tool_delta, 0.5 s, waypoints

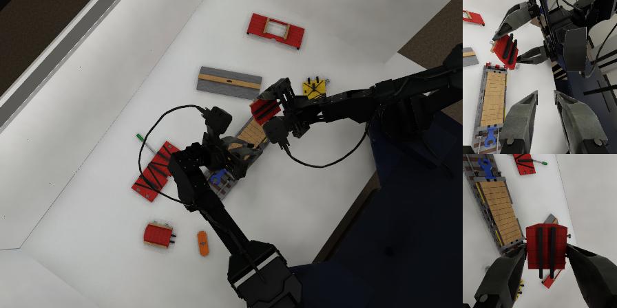R 91 1042 349, -60 75 28, -43 -60 68, 61. L 50 989 224, 79 55 27, 58 -54 -61, 26. Camera 1280, 0 98 21, 100 0 0

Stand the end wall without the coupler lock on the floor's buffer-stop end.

R538477466482501506458 L500501501500501500499
